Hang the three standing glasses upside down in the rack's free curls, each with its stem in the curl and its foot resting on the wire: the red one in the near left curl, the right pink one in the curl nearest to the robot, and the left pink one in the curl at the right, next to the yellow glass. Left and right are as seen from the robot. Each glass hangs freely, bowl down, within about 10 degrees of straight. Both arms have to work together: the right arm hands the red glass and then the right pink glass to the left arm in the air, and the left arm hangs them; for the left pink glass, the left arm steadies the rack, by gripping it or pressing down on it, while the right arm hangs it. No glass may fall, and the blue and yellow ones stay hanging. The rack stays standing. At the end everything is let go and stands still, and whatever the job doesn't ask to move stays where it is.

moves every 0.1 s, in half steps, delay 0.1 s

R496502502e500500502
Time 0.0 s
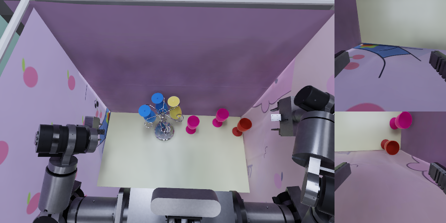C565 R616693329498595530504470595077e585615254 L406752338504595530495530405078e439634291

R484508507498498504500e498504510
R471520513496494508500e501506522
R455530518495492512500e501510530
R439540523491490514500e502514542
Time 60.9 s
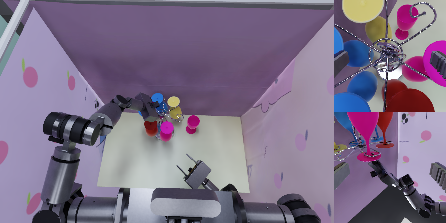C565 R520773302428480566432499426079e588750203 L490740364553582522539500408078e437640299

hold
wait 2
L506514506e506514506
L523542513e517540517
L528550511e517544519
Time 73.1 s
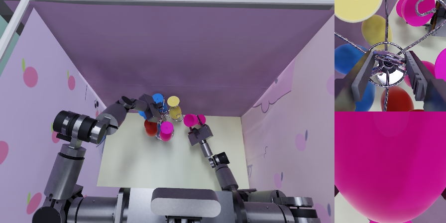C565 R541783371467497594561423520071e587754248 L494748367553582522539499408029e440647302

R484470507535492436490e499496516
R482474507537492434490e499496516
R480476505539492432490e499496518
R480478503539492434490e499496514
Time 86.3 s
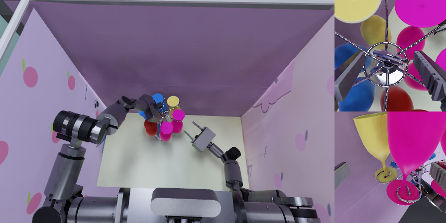C565 R534780355427488567433492426079e588755251 L494748366553582522539499408047e439646302

L475462489500500500510
L465444487500500500517
L459436486500500500514e459444478
L468446489502500500509e459454484
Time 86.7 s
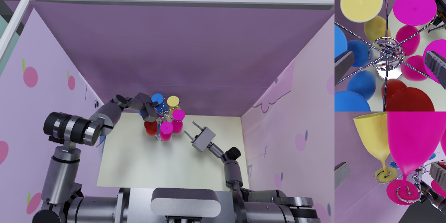C565 R534780355427488567433492426079e588755251 L487737363553582522538499408071e436638298

L478462493502500500507
L488482495
L496496500
hold
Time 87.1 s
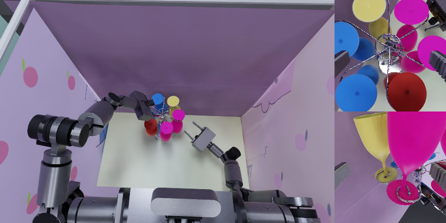C565 R534780355427488567433492426079e588755251 L484732363553582522539500408077e432633296

hold
hold
hold
hold
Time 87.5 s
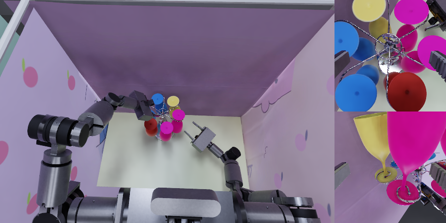C565 R534780355427488567433492426079e588755251 L484732363553582522539500408077e432633296

hold
hold
hold
hold
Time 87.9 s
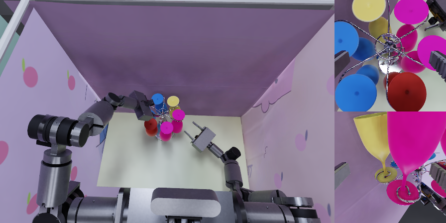C565 R534780355427488567433492426079e588755251 L484732363553582522539500408077e432633296

hold
hold
hold
hold
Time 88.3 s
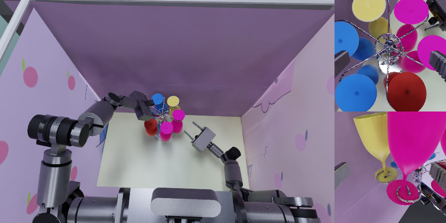C565 R534780355427488567433492426079e588755251 L484732363553582522539500408077e432633296

done
